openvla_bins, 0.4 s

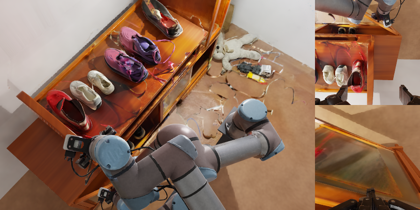R -238 448 1427, -37 5 93, -68 66 -30, 0. L -216 134 895, -38 8 92, -61 72 -32, 88. Camera 1871, 0 -41 -91

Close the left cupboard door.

121 115 135 136 120 127 0 128 128 128 128 128 128 255
